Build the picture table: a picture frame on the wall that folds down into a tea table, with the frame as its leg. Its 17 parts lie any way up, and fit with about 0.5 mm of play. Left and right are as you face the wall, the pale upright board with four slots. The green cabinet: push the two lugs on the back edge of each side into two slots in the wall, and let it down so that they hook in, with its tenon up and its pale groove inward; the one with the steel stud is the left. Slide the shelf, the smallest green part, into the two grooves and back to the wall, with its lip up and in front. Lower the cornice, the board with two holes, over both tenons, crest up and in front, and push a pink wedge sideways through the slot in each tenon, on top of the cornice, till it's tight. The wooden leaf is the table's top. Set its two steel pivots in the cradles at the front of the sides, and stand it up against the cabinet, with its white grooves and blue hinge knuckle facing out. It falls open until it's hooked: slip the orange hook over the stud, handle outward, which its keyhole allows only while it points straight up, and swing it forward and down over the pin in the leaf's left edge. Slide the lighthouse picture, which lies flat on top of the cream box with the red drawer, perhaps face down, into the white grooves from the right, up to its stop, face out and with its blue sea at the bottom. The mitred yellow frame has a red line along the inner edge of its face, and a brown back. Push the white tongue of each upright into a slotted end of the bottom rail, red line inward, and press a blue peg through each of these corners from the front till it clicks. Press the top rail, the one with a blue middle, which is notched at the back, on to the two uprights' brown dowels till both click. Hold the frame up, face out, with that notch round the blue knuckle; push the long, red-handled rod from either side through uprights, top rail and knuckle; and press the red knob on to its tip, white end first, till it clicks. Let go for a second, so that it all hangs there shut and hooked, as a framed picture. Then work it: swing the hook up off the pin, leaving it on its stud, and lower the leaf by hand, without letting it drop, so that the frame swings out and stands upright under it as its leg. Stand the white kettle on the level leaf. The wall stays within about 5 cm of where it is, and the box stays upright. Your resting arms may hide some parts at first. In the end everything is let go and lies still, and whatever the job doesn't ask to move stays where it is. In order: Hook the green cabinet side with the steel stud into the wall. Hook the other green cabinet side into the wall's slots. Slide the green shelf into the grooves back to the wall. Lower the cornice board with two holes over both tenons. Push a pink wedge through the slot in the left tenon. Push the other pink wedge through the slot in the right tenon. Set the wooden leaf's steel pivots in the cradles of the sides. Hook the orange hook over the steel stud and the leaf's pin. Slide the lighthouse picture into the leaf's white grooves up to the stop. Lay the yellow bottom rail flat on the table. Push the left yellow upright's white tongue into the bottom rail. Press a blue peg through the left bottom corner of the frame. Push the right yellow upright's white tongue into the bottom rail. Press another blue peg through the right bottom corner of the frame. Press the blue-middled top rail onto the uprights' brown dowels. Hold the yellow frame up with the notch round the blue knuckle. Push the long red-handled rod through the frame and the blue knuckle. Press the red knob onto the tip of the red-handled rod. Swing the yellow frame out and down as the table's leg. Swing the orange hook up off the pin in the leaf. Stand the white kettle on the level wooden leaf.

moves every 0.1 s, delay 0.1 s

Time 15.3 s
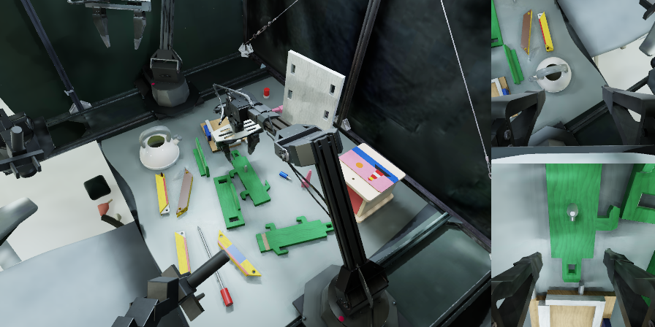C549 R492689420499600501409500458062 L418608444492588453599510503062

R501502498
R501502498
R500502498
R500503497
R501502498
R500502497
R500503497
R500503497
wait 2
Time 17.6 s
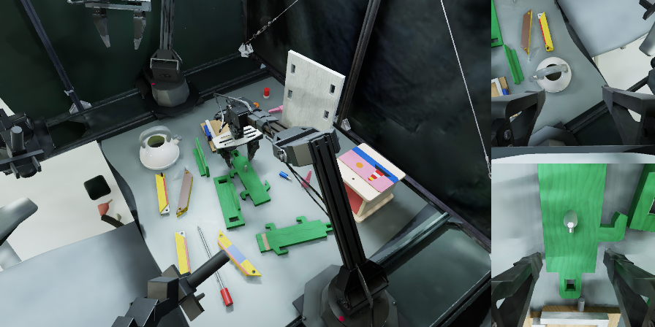C549 R492696420499600501409499458062 L418608444492588453599510503062

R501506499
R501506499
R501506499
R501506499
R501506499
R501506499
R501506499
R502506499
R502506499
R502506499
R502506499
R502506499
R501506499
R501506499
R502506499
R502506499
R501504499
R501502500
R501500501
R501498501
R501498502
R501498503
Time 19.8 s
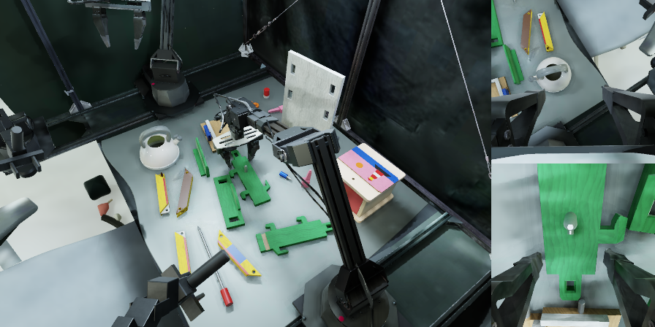C549 R492696419500600500409500458062 L418608444492588453599510503062

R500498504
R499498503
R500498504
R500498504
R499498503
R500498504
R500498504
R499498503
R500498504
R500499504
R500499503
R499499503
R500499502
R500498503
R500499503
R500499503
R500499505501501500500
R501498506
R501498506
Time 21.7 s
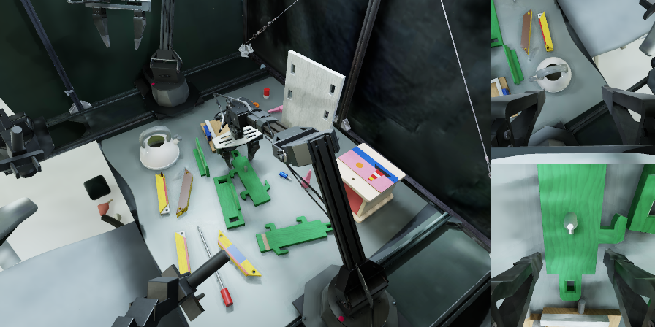C549 R492696420500600500409500458062 L418608444492588452599510503062

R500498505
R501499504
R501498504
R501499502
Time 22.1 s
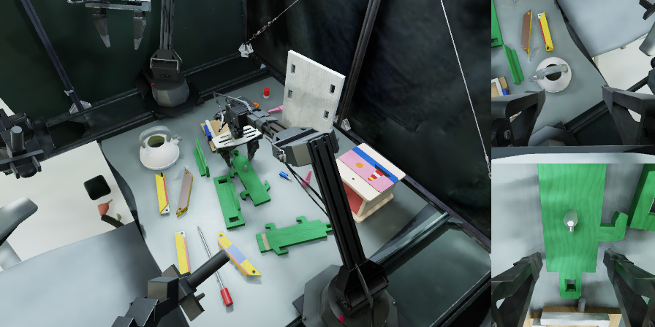C549 R492695420500600500409500458062 L418608444492588452599510503062

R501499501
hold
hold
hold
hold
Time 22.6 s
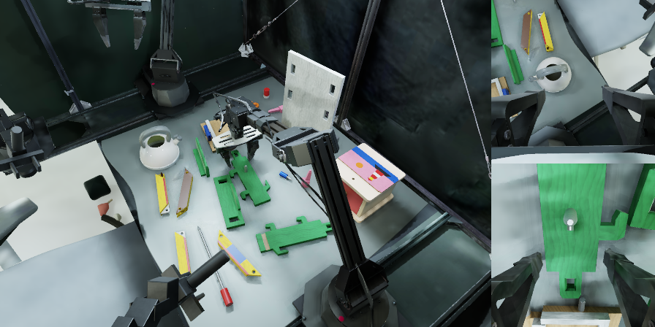C549 R492696420499600500409500458062 L418608444492588452599510503062

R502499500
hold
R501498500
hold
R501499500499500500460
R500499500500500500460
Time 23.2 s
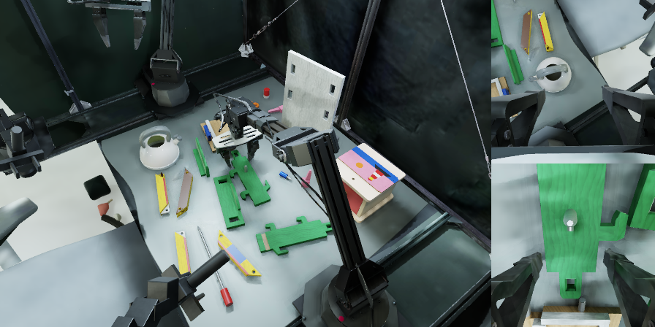C549 R492696420500600500409500458050 L418608444492588452599510503062

R501498501500500500460
R500499500500499500460
R499499501500500500460
hold
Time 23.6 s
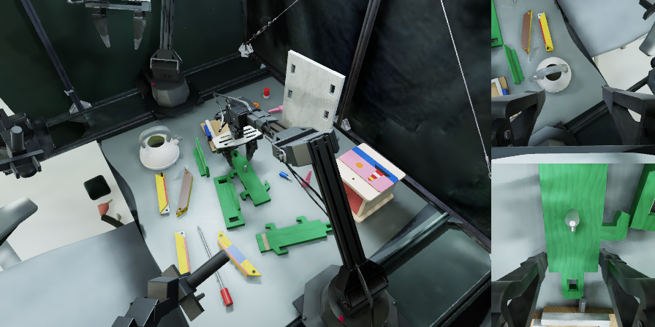C549 R492696420500600500409500458051 L418608444492588452599510503062

hold
R500498502
R500498501
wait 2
R500487501
R499474501
R501466501501498498490
R500460502503496497490
R501471498504492491490
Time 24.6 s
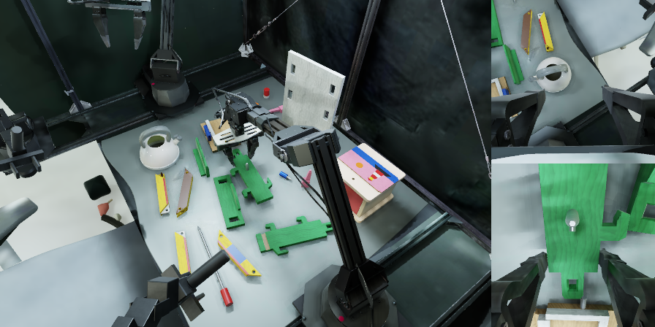C549 R494689419504600498410503457051 L418608444492588452599510503062

R502482495505489486490
R502487494505487483490
R504488494505486482490
R506487495505487481490
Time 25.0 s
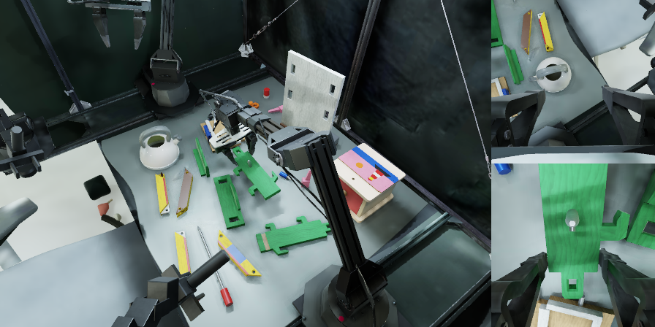C549 R496686416523597504419521446051 L418608444492588452599510503062

R507486496506487481490
R507486496506488481490
R505484496506487481490
R503480498506488481490
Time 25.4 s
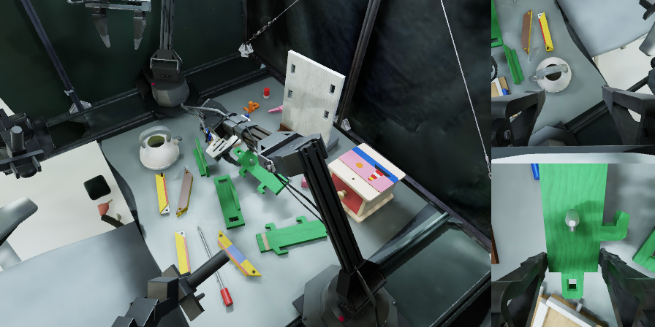C549 R498683414543589514435542437051 L418608444492588452599510503062

R503478498507488480490
R501476499508488480490
R500475499508488480490
R497473499509488481490
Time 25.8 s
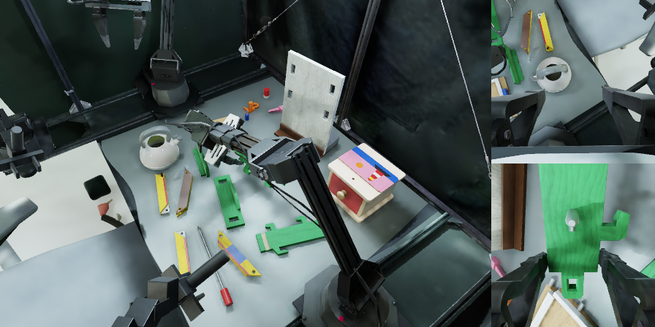C549 R498677414559575528456560433051 L418608444492588452599510503062

R495471500510489481490
R493468499511489481490
R490466499511489481490
R488465498512489481490
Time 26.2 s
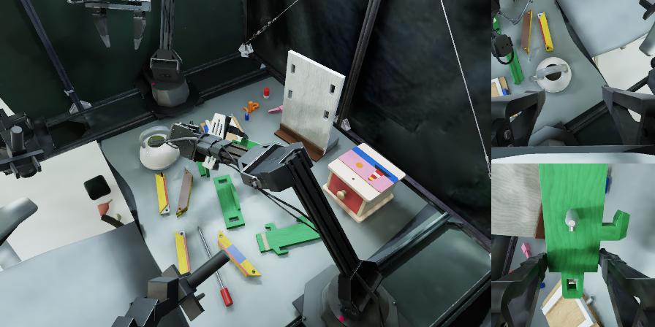C549 R496668413569557545479575437051 L418608444492588452599510503062

R485464496513489482490
R484464495513489482490
R481462493513489482490
R488472495509494488490
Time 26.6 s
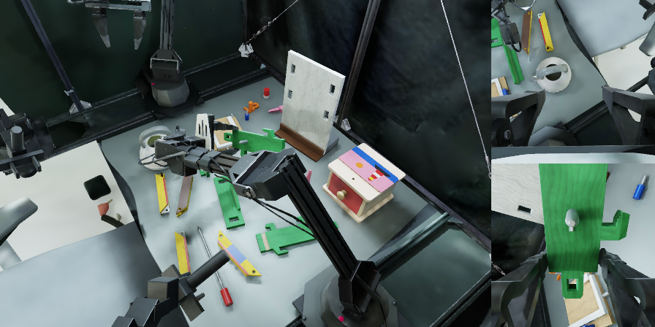C549 R490657412572534561504585447051 L418608444492588452599510503062

R495484498505497494490
R500492501503499497490
R501495502
R502495502
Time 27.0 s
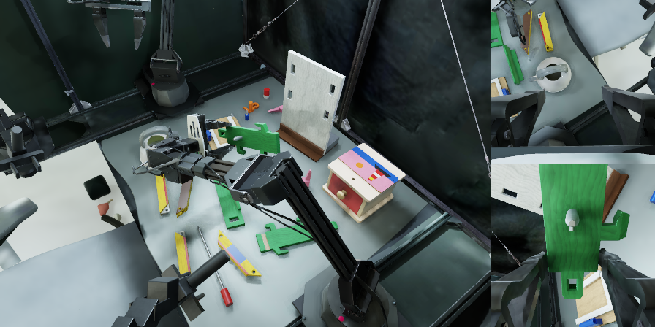C549 R488654411571529564509587451051 L418608444492588452599510503062

R502496501
R502496502
R502495501
R502497501
R501496501
R501496501
R501496501
R501497501
R501496501
R501496501 L508501488500496501493
R501496501 L516500475500492502493
R501496501 L524499466500489503500
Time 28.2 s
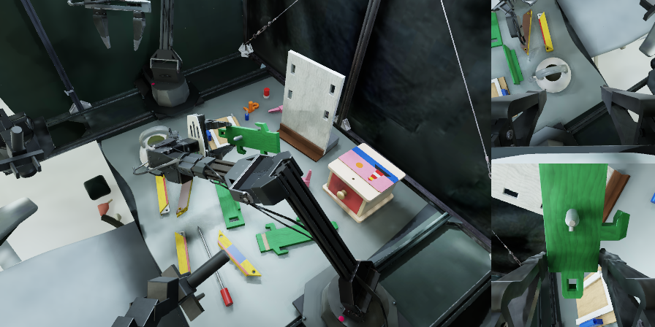C549 R488654411571529564509587451051 L420608441493588453599511507056

R502496502 L519498474500492502500
R501496501 L520498477500493502494
R501497501 L524498475499493502494
R501496501 L531498471499490503500
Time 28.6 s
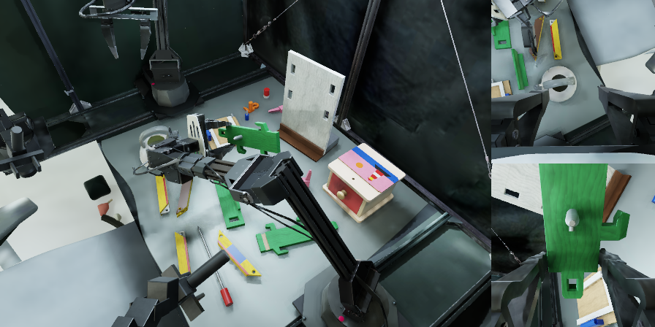C549 R488654411571528564510587451051 L427609431496589454598514517051

R501497500 L524498478499492502500
R501496501 L524498481498493502495
R501498501 L527499480498493502495
R501498501 L535501478498491502500
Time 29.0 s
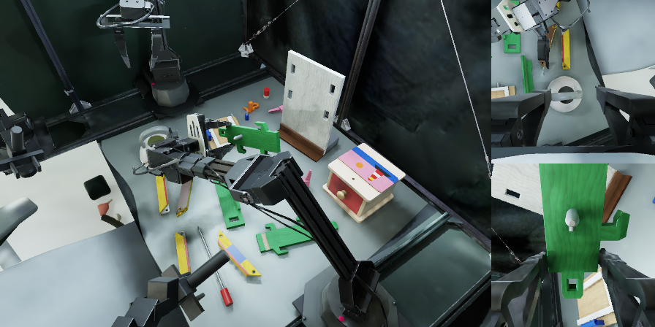C549 R489653411572528564510587451051 L436610423498589454595516527046

R501498500 L527499484498493501500
R501498500 L528499486498494501495
R502498501 L530500486498494502495
L538500485498492502500
